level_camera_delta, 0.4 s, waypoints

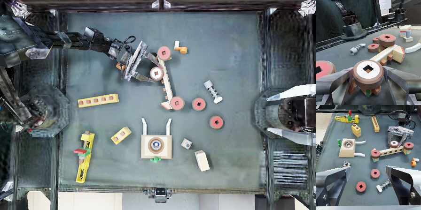R 259 385 -5, -79 61 0, 0 0 100, 60. L -16 644 147, 87 11 -48, -50 19 -85, 47. Camera 700, -2 100 4, 100 2 0

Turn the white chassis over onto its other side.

R496506500500500498501 L508456500537507474454
